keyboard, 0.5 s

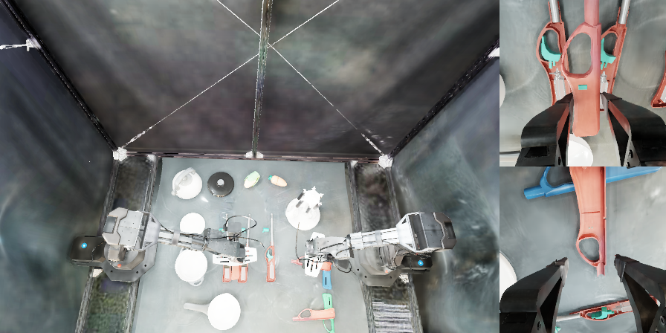R 256 1208 189, 6 100 -1, -27 1 -96, 47. L -15 1199 172, 3 100 -2, 100 -3 5, 28. Camera 1264, 3 91 42, 100 -3 0

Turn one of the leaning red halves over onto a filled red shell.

R> d1 r1 s1 L> x10
